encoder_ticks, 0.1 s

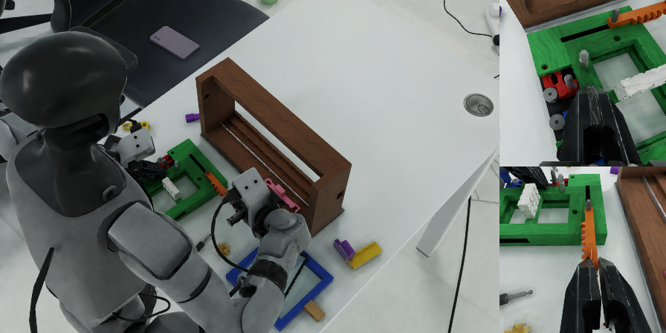R joints -19 -36 23 2 12 6 59, 237 -51 47, 11 85 -51, 99 -13 0, 5. L joints 10 65 -38 -42 -44 17 30, 184 100 36, 69 -37 -62, -48 -88 -1, 0. Camera -168 -475 1054, 40 38 -84, 69 -72 0
1835,1636,2309,2075,2187,2119,2717,5,2165,2789,1613,1568,1552,2247,2385,0

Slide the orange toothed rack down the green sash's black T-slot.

1828,1648,2319,2066,2182,2137,2705,0,2168,2793,1605,1577,1550,2260,2384,0
